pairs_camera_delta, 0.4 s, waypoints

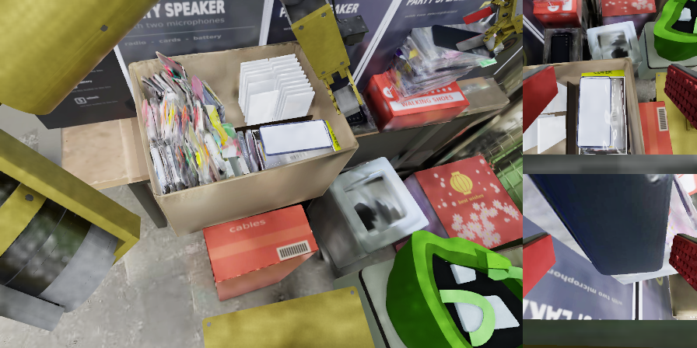R 482 -339 754, -58 6 81, -39 86 -35, 83. L 124 -132 481, 44 27 86, 23 89 -40, 81. Camera 749, 11 -43 -90

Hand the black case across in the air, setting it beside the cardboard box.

R: position x=-1 y=+7 z=+10 rotation rx=+0.0 ry=+0.3 rz=-0.1 | L: position x=+0 y=+0 z=-1 rotation rx=-0.2 ry=-0.1 rz=+0.0 grip=+2
